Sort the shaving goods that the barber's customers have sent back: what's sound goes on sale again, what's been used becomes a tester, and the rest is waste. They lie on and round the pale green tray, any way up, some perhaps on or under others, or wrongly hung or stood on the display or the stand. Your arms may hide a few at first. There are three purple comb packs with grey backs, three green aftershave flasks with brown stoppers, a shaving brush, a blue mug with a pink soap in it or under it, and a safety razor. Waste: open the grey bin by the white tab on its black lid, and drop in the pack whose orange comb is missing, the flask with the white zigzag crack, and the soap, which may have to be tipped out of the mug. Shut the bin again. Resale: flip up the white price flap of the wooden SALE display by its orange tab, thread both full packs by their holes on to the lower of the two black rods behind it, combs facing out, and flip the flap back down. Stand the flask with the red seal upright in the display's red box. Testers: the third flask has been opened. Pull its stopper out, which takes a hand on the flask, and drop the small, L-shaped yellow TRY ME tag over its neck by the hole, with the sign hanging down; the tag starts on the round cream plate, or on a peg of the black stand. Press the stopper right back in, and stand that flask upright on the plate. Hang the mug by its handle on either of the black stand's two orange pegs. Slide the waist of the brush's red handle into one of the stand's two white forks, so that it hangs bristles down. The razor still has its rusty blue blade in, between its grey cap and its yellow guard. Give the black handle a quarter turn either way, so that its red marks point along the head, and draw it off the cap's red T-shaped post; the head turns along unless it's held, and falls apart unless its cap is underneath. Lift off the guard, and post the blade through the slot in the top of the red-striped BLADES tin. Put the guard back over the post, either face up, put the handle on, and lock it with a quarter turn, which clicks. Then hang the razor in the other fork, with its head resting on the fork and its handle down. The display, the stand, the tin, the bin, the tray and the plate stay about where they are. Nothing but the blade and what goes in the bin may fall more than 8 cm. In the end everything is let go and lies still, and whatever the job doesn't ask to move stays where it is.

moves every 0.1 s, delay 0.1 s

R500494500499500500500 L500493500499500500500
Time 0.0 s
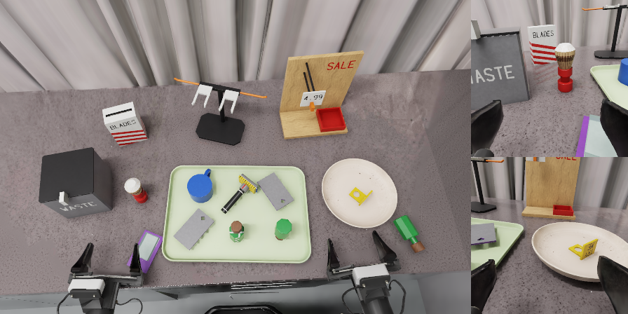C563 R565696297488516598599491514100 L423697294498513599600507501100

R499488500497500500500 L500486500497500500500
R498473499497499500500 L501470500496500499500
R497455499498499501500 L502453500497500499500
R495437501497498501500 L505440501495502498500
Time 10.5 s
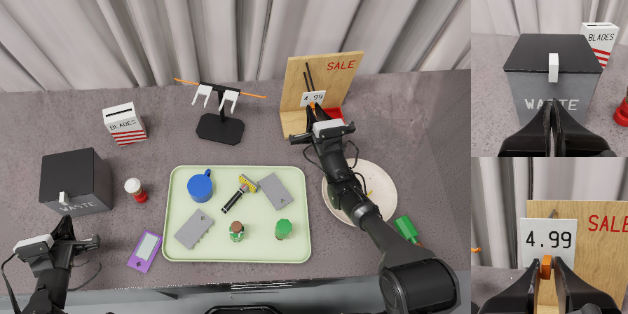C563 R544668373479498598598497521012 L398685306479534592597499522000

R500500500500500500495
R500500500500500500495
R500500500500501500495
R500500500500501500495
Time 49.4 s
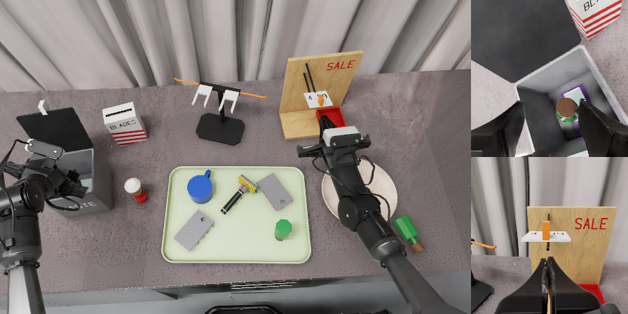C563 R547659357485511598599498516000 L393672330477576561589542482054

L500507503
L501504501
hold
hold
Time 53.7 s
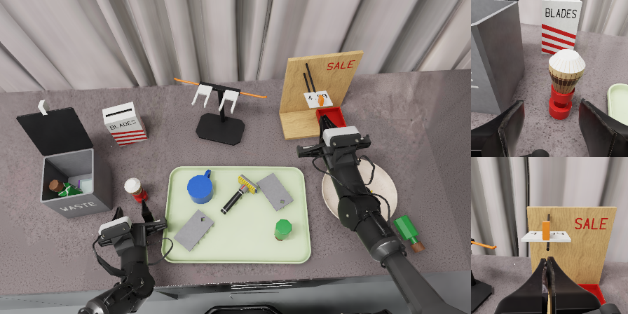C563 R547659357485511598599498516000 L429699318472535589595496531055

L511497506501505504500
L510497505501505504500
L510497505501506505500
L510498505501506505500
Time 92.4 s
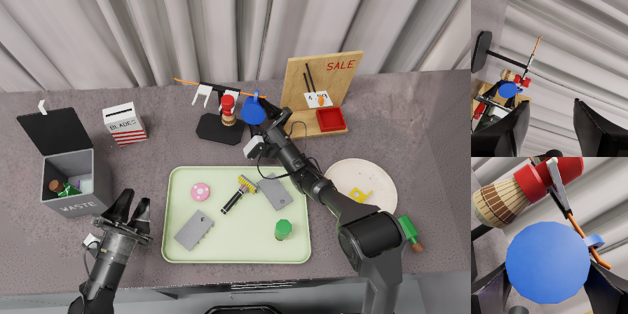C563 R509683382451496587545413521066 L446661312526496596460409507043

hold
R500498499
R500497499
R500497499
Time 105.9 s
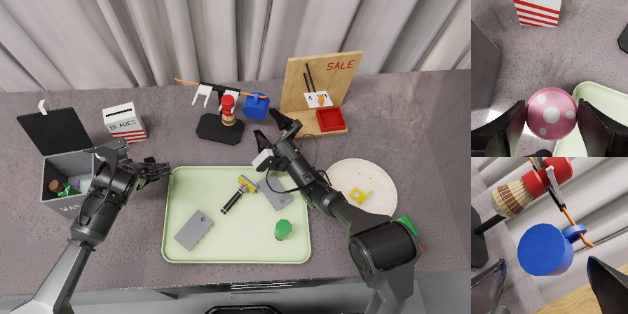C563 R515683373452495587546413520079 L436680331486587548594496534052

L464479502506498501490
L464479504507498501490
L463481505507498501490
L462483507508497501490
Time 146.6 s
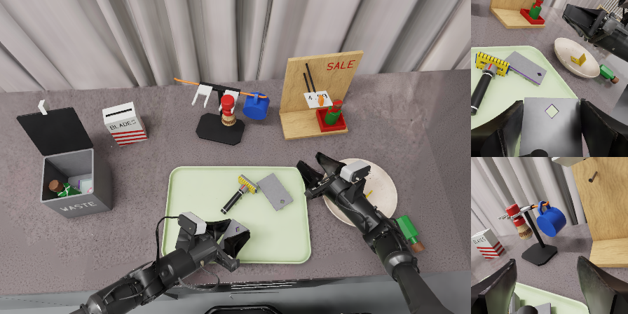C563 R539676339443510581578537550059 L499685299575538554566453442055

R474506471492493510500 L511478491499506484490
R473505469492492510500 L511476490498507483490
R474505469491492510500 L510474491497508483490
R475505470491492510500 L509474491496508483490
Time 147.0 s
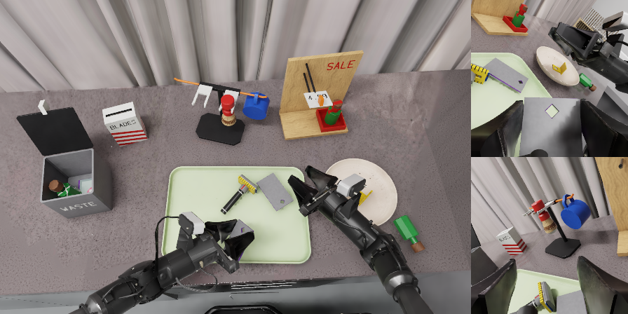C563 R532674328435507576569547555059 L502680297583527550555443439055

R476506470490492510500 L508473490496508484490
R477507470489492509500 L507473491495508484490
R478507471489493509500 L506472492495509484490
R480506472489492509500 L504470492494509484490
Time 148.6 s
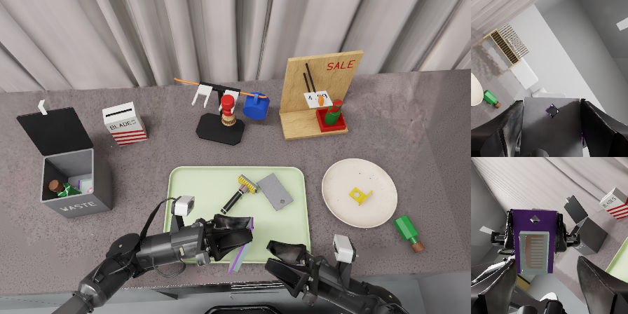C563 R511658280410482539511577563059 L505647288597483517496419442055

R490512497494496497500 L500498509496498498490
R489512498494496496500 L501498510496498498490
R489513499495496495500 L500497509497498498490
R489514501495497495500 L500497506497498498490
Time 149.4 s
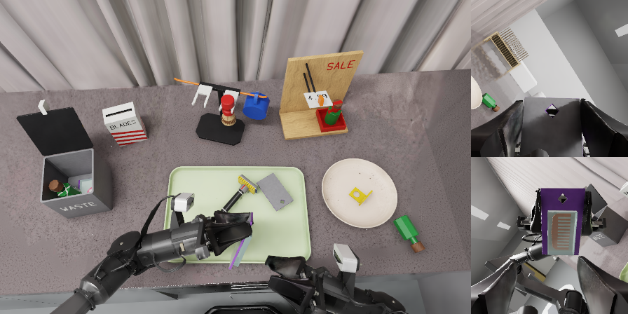C563 R510655272407477529500579562059 L505646291596481519495417444055

R490516509496501494500
R490517510496501493500
R490518510496501492500
R490518509496501492500
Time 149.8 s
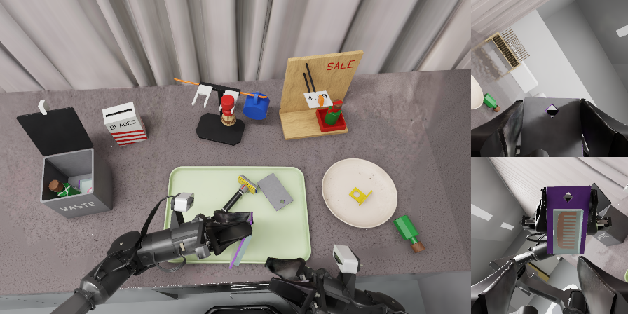C563 R510654272407476529499579561059 L505647291596481520495417444055

R491516509497501493500
R493511506498501495500
R496505503
R498501501
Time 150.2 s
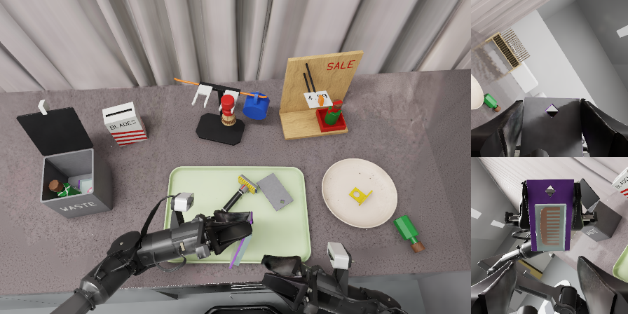C563 R508659274406484531505581559059 L505647291596482520496417444055

R499498500
R500497500
R500497500
hold
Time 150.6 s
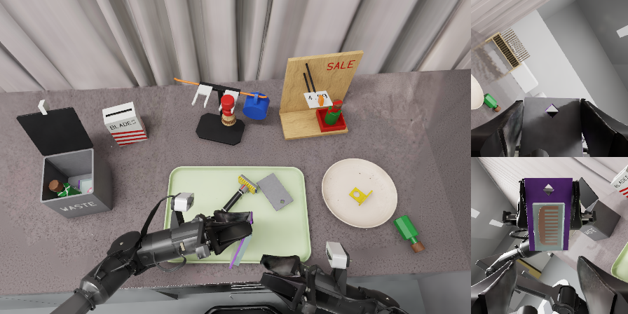C563 R508659274406484531505581559059 L505647291596482520496417444055

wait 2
R493495507500502502500
R487491512501504503500
R488491512501505503500
R488492509501504503500
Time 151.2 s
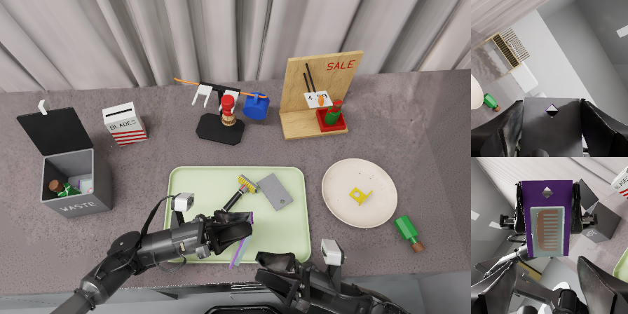C563 R504658277407483534506582558059 L505647291596482520495417444055

R488494505502502502500
R487493502502500502500
R489492500503499502500
R493491498504499502500
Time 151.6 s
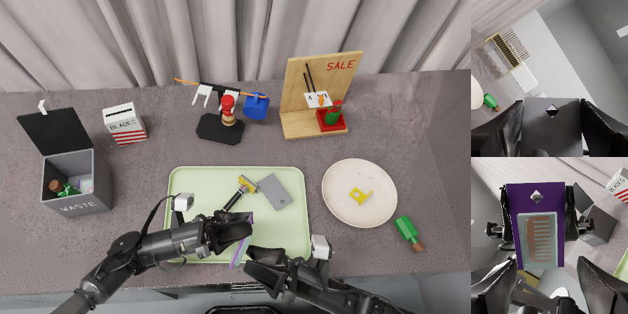C563 R500659279408485536508583555059 L505647291596482520495417444055

R494490497504499502500
R494490498504499502500
R494490498504499503500
R494490498504498502500
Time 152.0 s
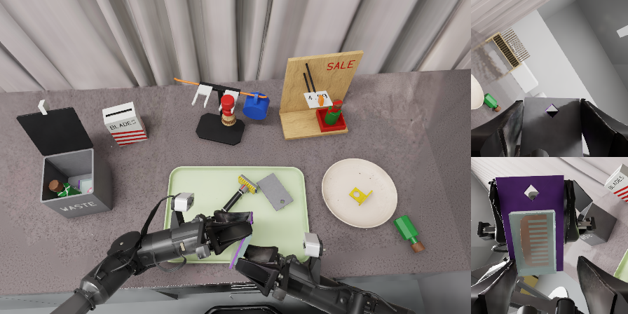C563 R497659280408486536509583554059 L505647291596482520496417444055

R495491498504498502500
R498491496504498502500
R499490495505498502500
R500489495505498503500
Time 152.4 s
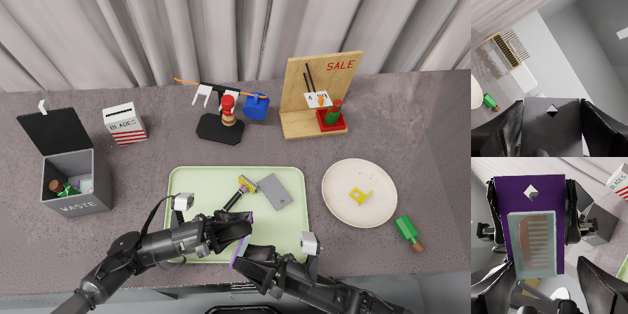C563 R496659281408486536508584554059 L505647291596481520495416446055

R500489495505498503500
R500489494505499503500
R500490495505499502500
R500493497504499501467
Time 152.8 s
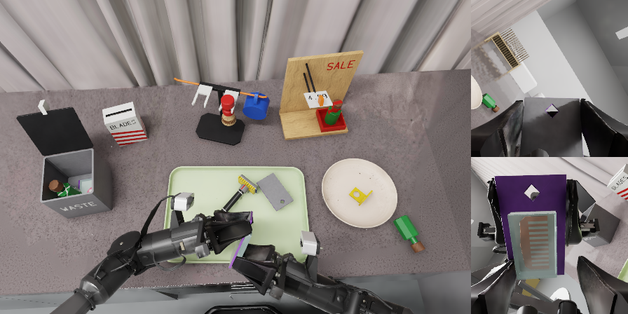C563 R496658281408485536508583556059 L505646291596481520495416446055

R500495497502499501467
R499499498500499500480
R500503501499500499490
R500503501499501499490
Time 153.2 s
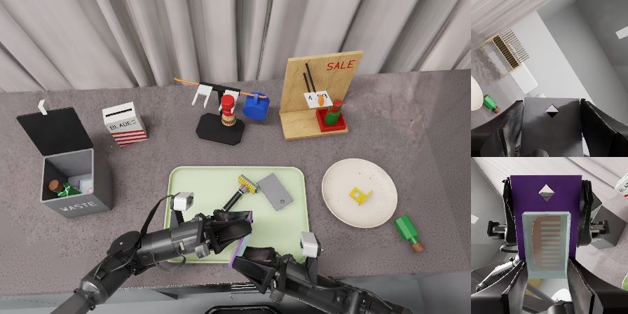C563 R495656280408482534506581558038 L505646292596481520495417445055

R500502501499500500490
R500502501
R500503501
R500502500
hold
L500501499500500500515
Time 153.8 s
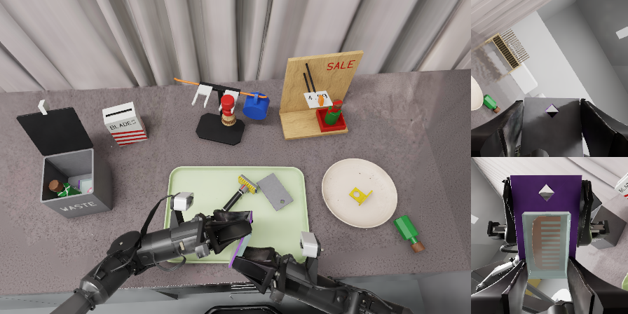C563 R495656280408482534506581558038 L505646292596481520495417445055

L500501499500500500515
L500501500500500500510
L498499503
L498499503
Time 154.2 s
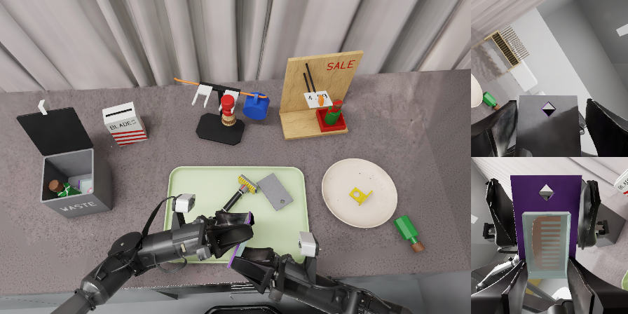C563 R495657280407483534506582557038 L505647290597482519495417445069

L498499503
L489501499500500500500
L480503495499502500500
L470504494499500500500
L466503494499498499500
R507504511503507496490 L476501496
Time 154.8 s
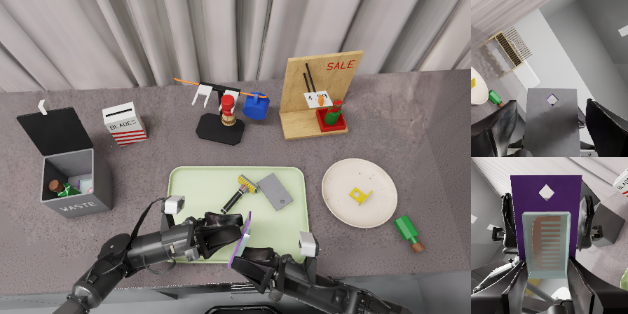C563 R495657280407483534506582557038 L499649290596483520497417445069

R514511522505513493490 L488499497
R520517532506517490490 L497498498
R523521536504519488490 L499498499
R517517527503514490490
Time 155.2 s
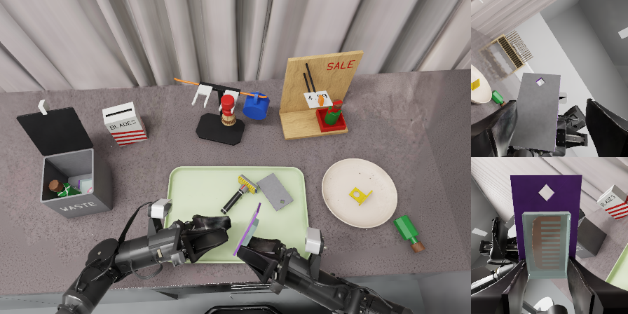C563 R499660287412487545519577561038 L494649289596482522497417444069

R516517527503514490490
R518517531503516490490
R514515526503513491490
R513518529502514490490
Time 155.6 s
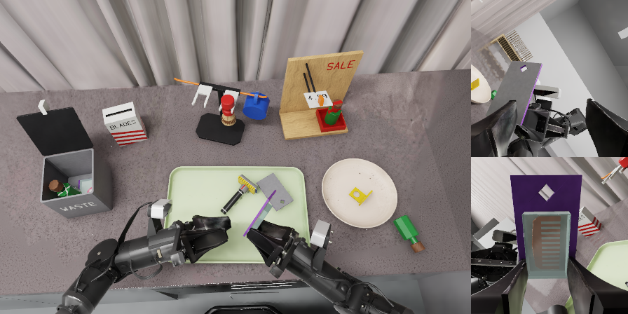C563 R505664296419492558537570561038 L494649289596482522497417445069

R514520533503515489490
R511516528502513491490
R512514530503514490490
R513514533504515489490
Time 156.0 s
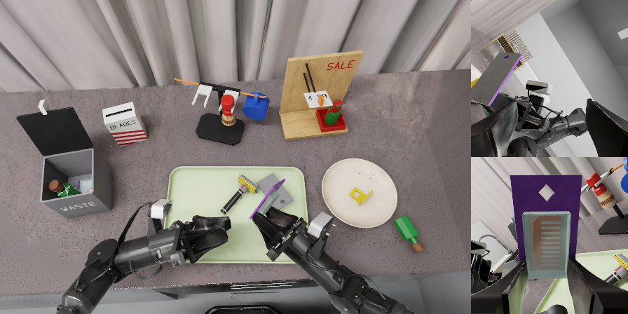C563 R509670306428498570554563556038 L494649289596482522497417445069

R511510528504512491490
R511507530504513490490
R512507533505514489490
R509504527504512491490
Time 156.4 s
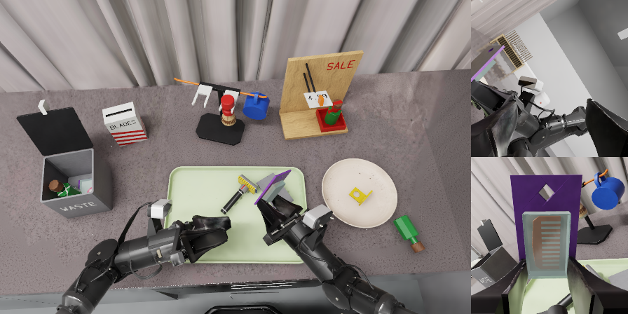C563 R514675316440504580569553550038 L494649289596482522497417445069

R512505529504512490490
R514505532505513489490
R511503526504510491490
R512502528504510490490
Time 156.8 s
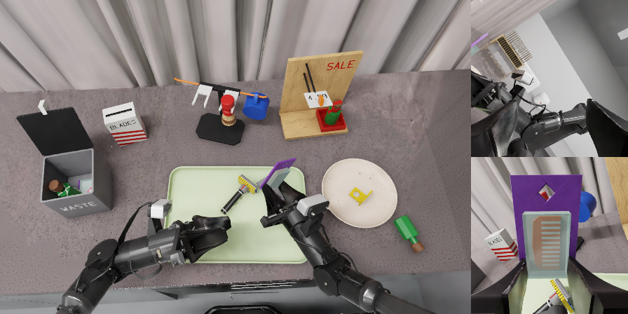C563 R518679326453507588582541541038 L494649289596482522497417445069

R514501532505511489490
R513500528504510490490
R515498529505509490490
R518497531505509490490
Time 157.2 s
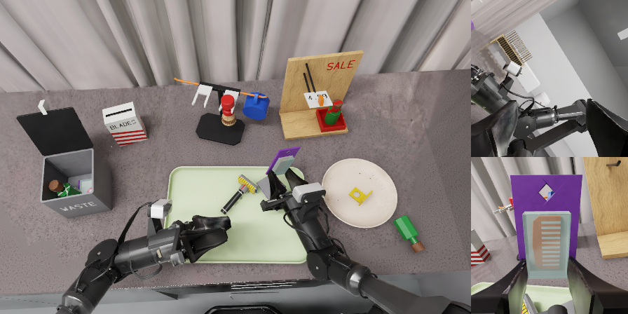C563 R523681336465509593591528532038 L494649289596482522497417445069

R518496532505509490490
R519494532506507490490
R520492533506506490490
R523491535506506491490
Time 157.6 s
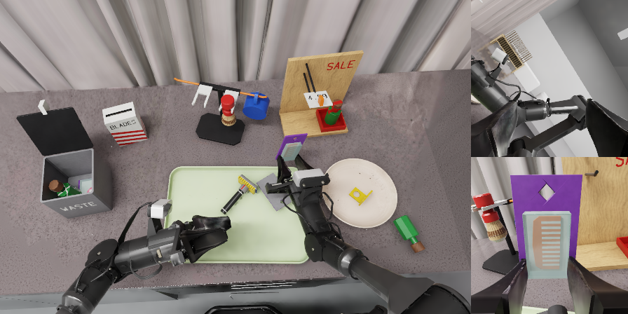C563 R530684347477510597596516521038 L494649289596482522497417445069

R514489524506503494490
R515488523506503494490
R516488522506503494490
R518487523506503495490
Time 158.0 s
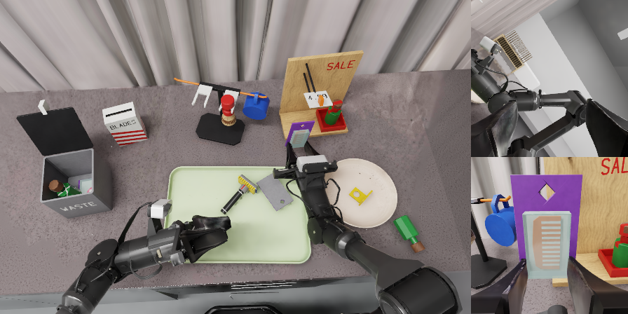C563 R537685357484509598599506516038 L494649289596482522497417445069

R511486515505501497490
R508485512505500498490
R507485511505500499490
R508486511505501499490
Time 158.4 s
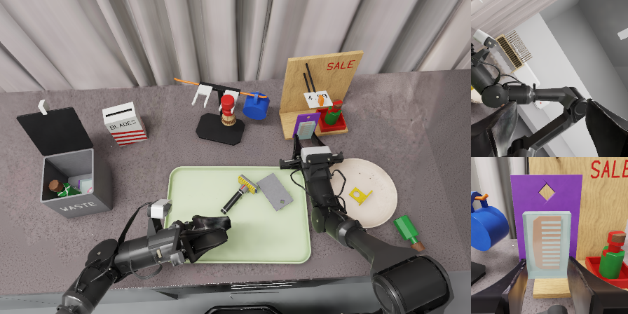C563 R542686363487508599599500513038 L494649289596482522497417445069

R507485509505501500490
R503484505504500501490
R501482505505499501490
R500481506505499501490
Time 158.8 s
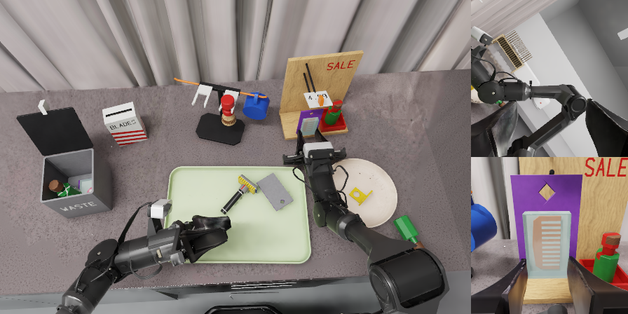C563 R544687366490508599599498511038 L494649289596482522497417445069

R500482507504499501490
R500481507504499502490
R499482506504499502490
R499484503503499502490
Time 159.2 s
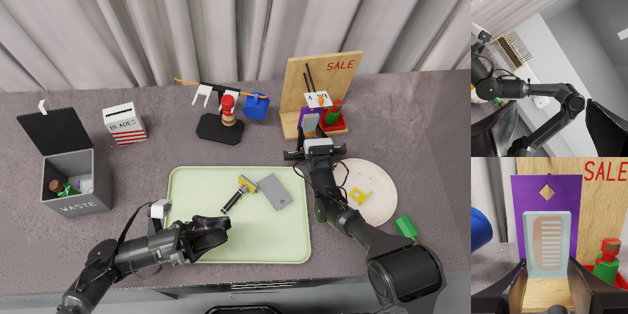C563 R545686369490506599599497510038 L494649289596482522497417445069

R498485501503499502490
R498484499503499502490
R498484499503499502490
R498483499503499502490
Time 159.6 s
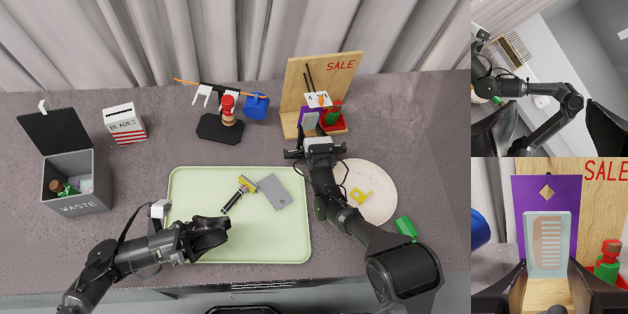C563 R545686370490506599599497510038 L494649289596482522497417445069

R498483499503499502490
R498485498503499502490
R499488498502499502490
R499491498
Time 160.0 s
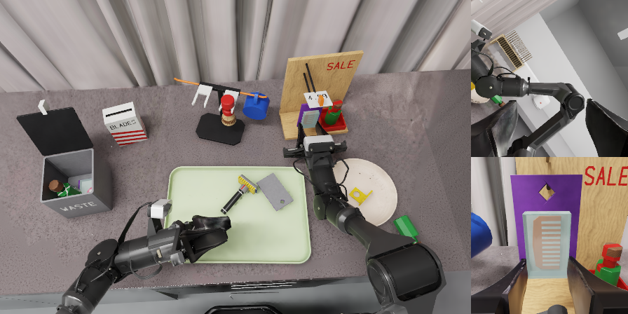C563 R544683370489505599599498511038 L494649289596482522497417445069

R499495499
hold
hold
hold
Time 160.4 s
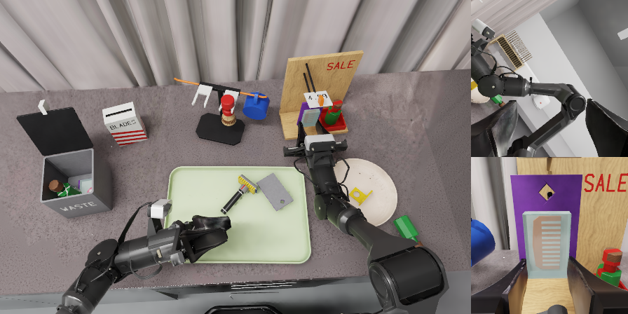C563 R544682370489504599599499511038 L494649289596482522497417445069

R501502502
R502503504
R503503505
R503504506
R502506505
R501507504
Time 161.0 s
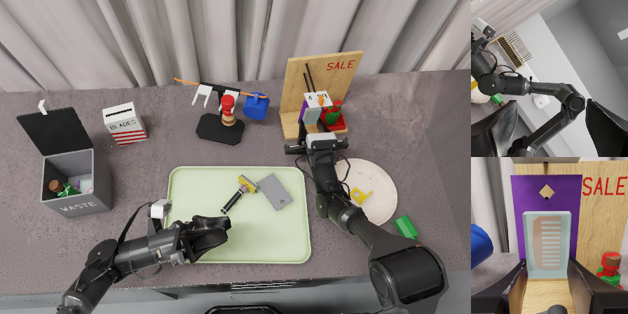C563 R545681371489503599599499511038 L494649289596482522497417445069

R501507502
R500507502
R500507502
R501507502
R500505501
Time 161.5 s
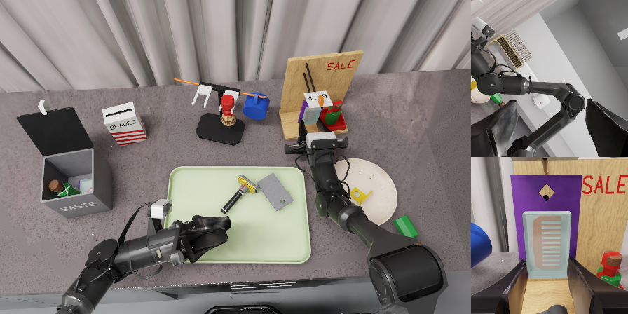C563 R545682371489503599599499511038 L494649289596482522497417445069

R501502501
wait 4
R498500500
R497500501
R497501500
R497500500
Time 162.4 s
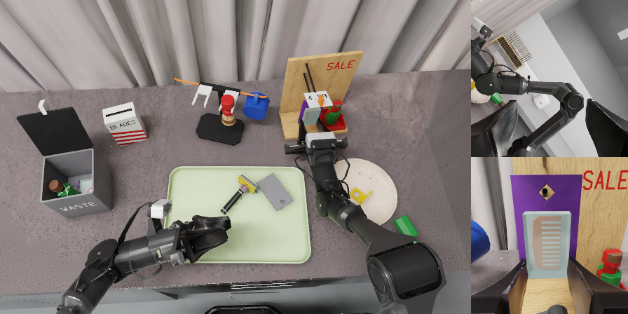C563 R545683372489504599599499511038 L494649289596482522497417445069

R497500499
R498500499
R498499499
hold
R499499499
R499498499
R499498499
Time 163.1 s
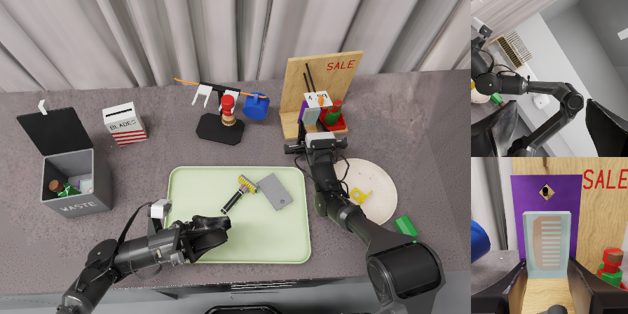C563 R545683372489504599599500511038 L494649289596482522497417445069

R500498499
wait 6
R500500501
R501501503
R501501504
R500500504
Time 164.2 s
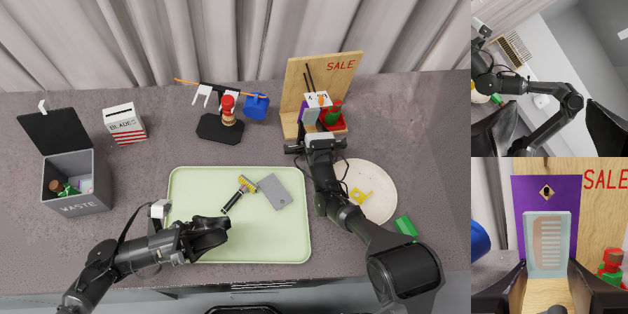C563 R545683372489504599599499511038 L494649289596482522497417445069

R500501505
R500502506
R500504506
R500505507
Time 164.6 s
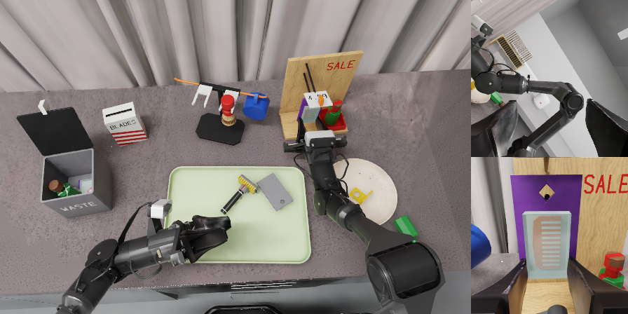C563 R544681373489503599599500511038 L494649289596482522497417445069

R500506507
R501506507
R501506505
R501506504
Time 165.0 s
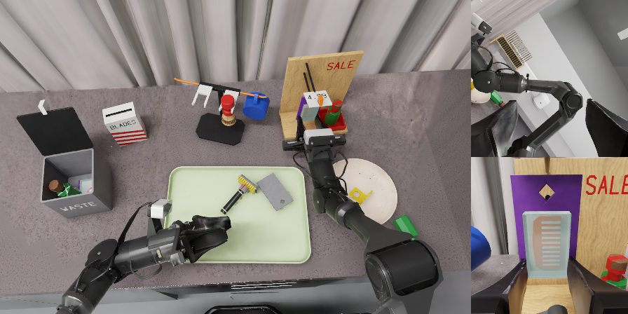C563 R544681374489502599599499511038 L494649289596482522497417445069

R502506504
R502506504
R502506504
R502506503
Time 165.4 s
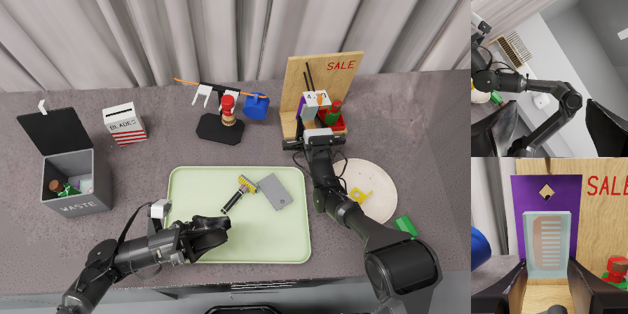C563 R544681374489502599599499511038 L494649289596482522497417445069

R502506502
R502506501
hold
hold
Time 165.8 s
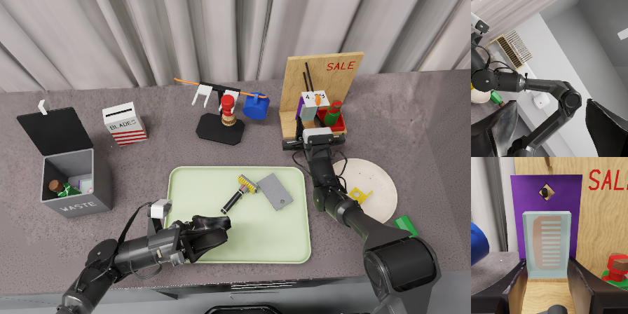C563 R544683375488504599599498512038 L494649289596482522497417445069

hold
R500500502
R499501504
R499501505
R498502505
R498501506
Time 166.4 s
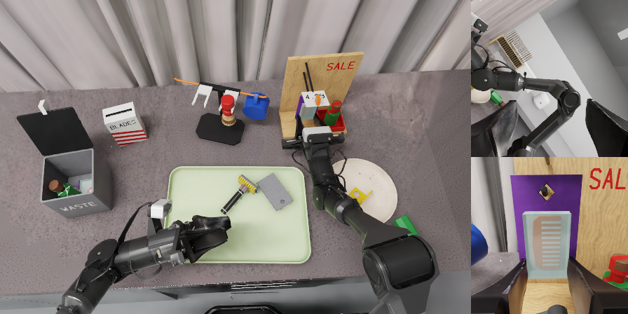C563 R544683376488504599599499512038 L494649289596482522497417445069

R499500507500500500490
R499500509
R499499510
R499499510
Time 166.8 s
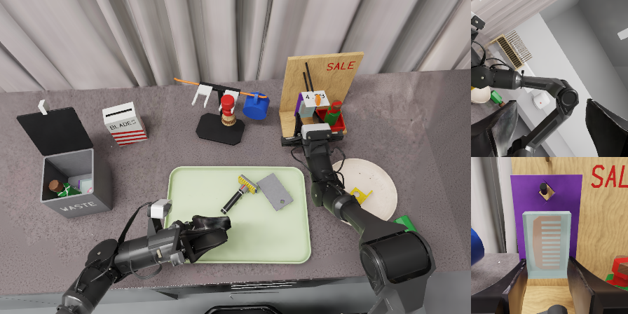C563 R543684379489504599599499511038 L494649289596482522497417445069

R498500510
R498500506
R498499506
R499499506
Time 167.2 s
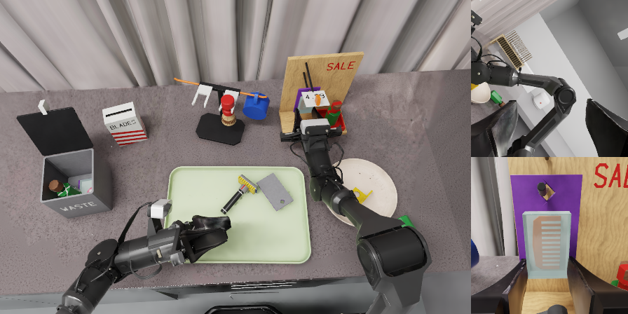C563 R543684382489504599599499511038 L494649289596482522497417445069

R499499506
R499499506
R499500506
R499500504
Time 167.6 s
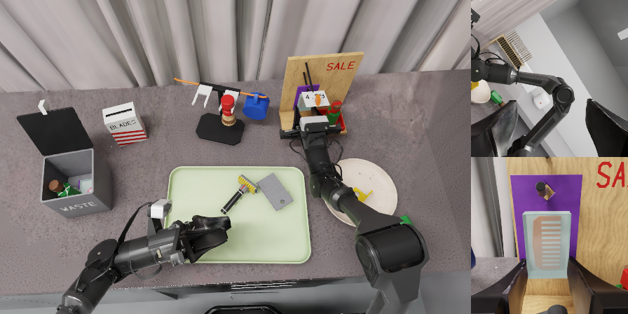C563 R543684384489504599599499511038 L494649289596482522497417445069

hold
R499500500500500500514
R499499500500500500513
R499499500500500500508
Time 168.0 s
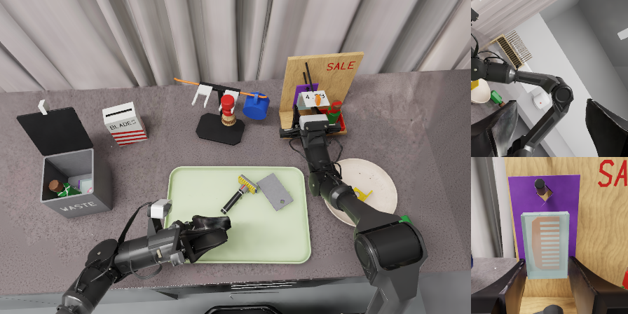C563 R543685385489505599599499511049 L494649289596482522497417445069

R498497499
R499496499
R499496499
R499496499
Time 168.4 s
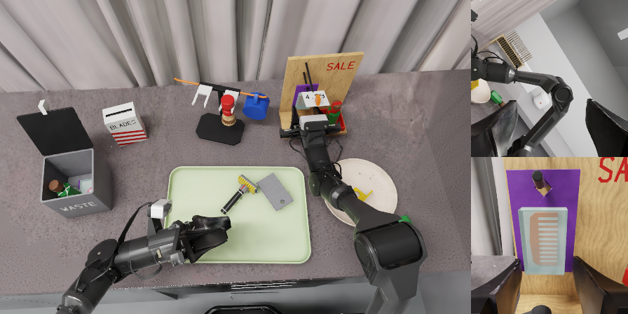C563 R543685385489505599599499511049 L494649289596482522497417445069

R499496499
R499497499
R499497499
R499497499
R499497499
R499497499
R499497500
hold
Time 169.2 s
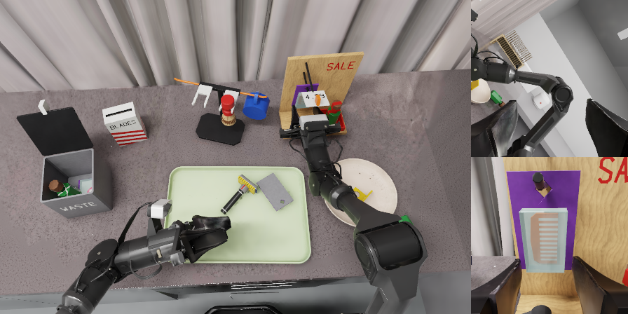C563 R543685385489505599599499511049 L494649289596482522497417445069

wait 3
R500499488
R501500476
R500508466496499499500
R499517462492497498500
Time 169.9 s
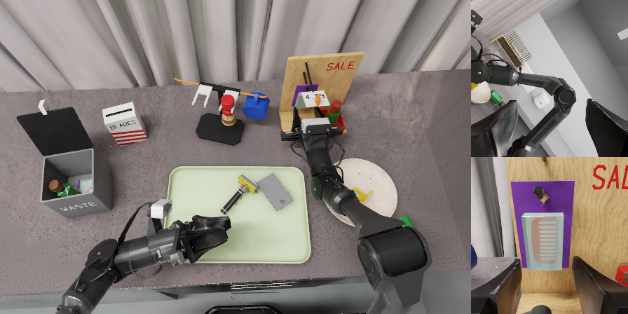C563 R544683379489504599599499511049 L494649289596482522497416445069

R499517473492498498500
R496521473486496496500
R492524469481493494500
R490529468476492492528
